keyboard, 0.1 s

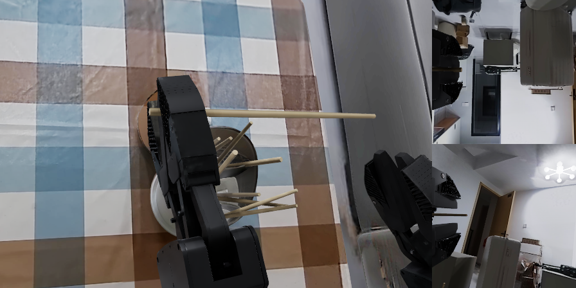R 289 371 107, -59 -27 76, -2 95 32, 21. L 72 357 142, -22 8 97, -1 -100 8, 5. Camera 709, 29 92 28, 95 -30 0

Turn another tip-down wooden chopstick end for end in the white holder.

R> r1 L> x5
